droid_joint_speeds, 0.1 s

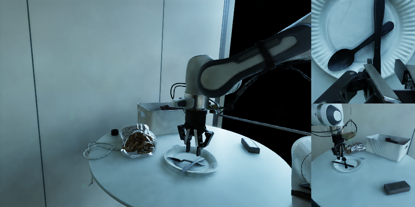R joints 22 -37 -21 -155 -15 119 -86, 346 -6 76, -2 0 -100, -99 -13 2, 40. Camera 23 467 343, 75 -64 -16, -65 -76 4

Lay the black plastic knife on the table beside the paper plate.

[0.02, -0.01, -0.03, -0.01, -0.02, 0.01, 0.00, 0.55]
